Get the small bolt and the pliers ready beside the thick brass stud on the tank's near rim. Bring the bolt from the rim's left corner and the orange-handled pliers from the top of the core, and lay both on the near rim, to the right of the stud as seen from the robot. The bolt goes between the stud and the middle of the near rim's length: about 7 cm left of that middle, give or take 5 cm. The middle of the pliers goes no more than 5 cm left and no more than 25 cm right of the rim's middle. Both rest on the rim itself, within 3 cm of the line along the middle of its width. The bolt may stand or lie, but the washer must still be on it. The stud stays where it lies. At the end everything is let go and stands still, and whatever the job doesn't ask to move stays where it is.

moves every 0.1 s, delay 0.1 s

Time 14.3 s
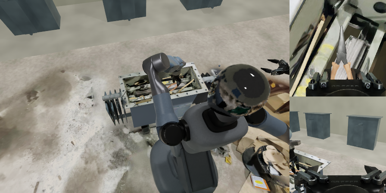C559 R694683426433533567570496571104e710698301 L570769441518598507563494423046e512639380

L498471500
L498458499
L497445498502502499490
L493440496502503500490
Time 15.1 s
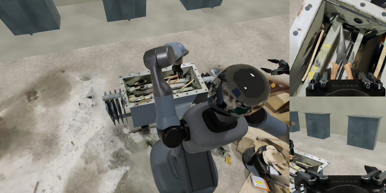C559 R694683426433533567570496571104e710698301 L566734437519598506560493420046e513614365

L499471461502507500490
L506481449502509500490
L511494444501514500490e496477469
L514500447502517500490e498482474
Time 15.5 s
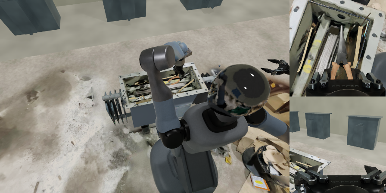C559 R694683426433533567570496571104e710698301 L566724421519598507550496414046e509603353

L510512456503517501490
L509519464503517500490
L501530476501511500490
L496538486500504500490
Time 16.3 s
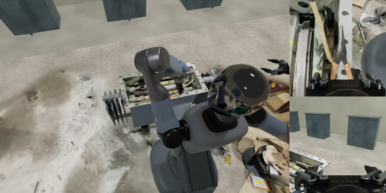C559 R694683426433533567570496571104e710698301 L566743404519598507527501404046e504606355

L501511499
L500508498
L500505499e494507504
L500503499e494506503
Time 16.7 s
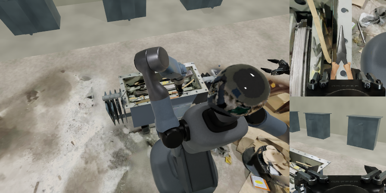C559 R694683426433533567570496571104e710698301 L566747403519598506527501404046e504609357

L502501499
L503500499
L502500499
hold
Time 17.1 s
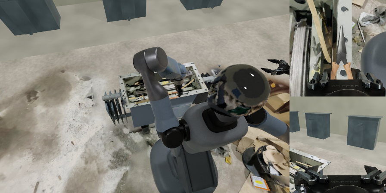C559 R694683426433533567570496571104e710698301 L566747403519598506527501404046e503610358

hold
hold
hold
L500500500500500500514
L500500500500500500514
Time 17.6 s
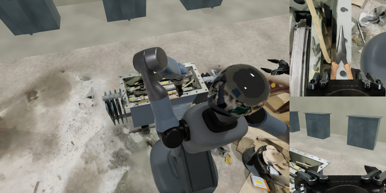C559 R694683426433533567570496571104e710698301 L567747403520598506527500404047e503610358

L500500500500500500512
hold
hold
hold
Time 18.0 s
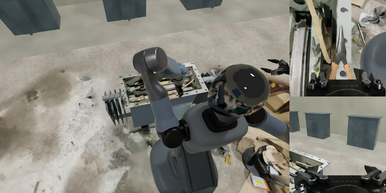C559 R694683426433533567570496571104e710698301 L567747403520598506527500404059e502610358

hold
L500495500
L500490500
L500476503
L499465505
L495454516
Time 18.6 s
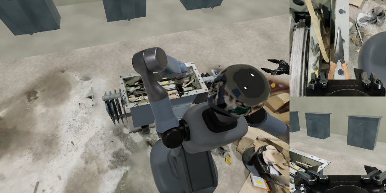C559 R694683426433533567570496571104e710698301 L567742402520598504527499404059e502607355

L491449524
L484447535
L479449540
L465457534
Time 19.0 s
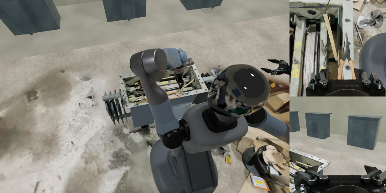C559 R694683426433533567570496571104e710698301 L562723410520598504526498403059e500602346

L455464525e493490479
L444473511e485492474
L436478502
L440483497
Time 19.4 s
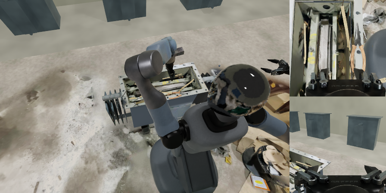C559 R694683426433533567570496571104e710698301 L543711416520598505526499403059e495599338

L447486496
L463489497
L475492499
L489495500
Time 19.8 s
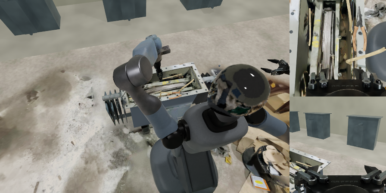C559 R694683426433533567570496571104e710698301 L525707414520598505527500404059e488600330

L495496501e504497498
L498496501
L498497501
L499497502
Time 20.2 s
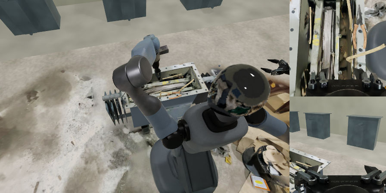C559 R694683426433533567570496571104e710698301 L523707414520598505527500404059e487599329

L499497502
L499498501
hold
hold
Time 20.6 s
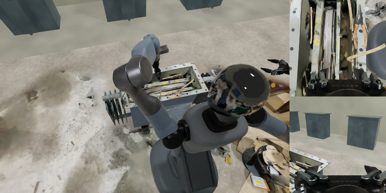C559 R694683426433533567570496571104e710698301 L523706414520598506527500404059e488599329

hold
hold
hold
hold
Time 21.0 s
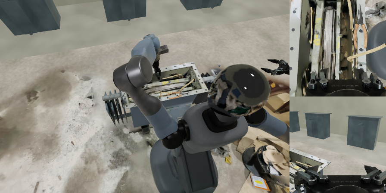C559 R694683426433533567570496571104e710698301 L523706414520598506527500404059e488599329

hold
hold
hold
hold
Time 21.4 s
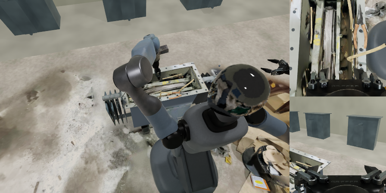C559 R694683426433533567570496571104e710698301 L523706414520598506527500404059e488599329

hold
hold
hold
hold
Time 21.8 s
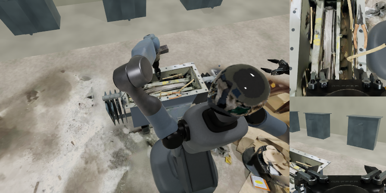C559 R694683426433533567570496571104e710698301 L523706414520598506527500404059e488599329

done
